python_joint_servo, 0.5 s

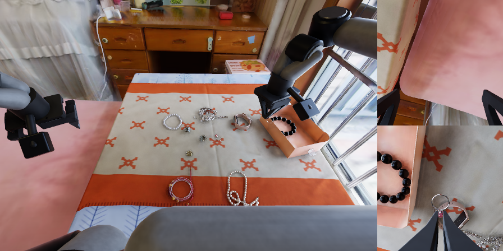R joints -64 52 -52 -96 -31 -84 -73, 438 -176 90, 0 -1 -100, -43 90 -1, 5. L joints 59 91 96 -111 14 -65 -99, 361 400 106, 23 10 -97, -43 90 -1, 89. Torso joints 455. Base. Camera 65 61 438, 69 -1 -73, -1 -100 0
right.servo_j([-1.116, 0.908, -0.909, -1.682, -0.535, -1.467, -1.266])
right.gripper.move(0.005)
left.servo_j([1.034, 1.582, 1.671, -1.932, 0.250, -1.140, -1.735])
left.gripper.move(0.089)
torso.move(0.455)
base.move(0.000, 0.000, 0.000)

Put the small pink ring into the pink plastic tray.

right.servo_j([-1.127, 0.948, -0.874, -1.622, -1.268, -1.557, -0.501])
right.gripper.move(0.000)
base.move(0.000, 0.000, -0.001)
